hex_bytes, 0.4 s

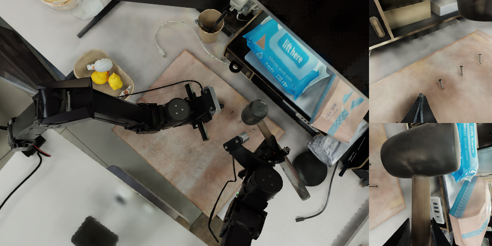R 218 879 113, 38 51 77, 51 -81 29, 20. L 104 991 228, 87 41 27, 30 0 -95, 1. Camera 1022, 0 98 18, 100 0 0

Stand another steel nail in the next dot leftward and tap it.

800800800800800800FFD7E77FA80D80C7FE802FFF
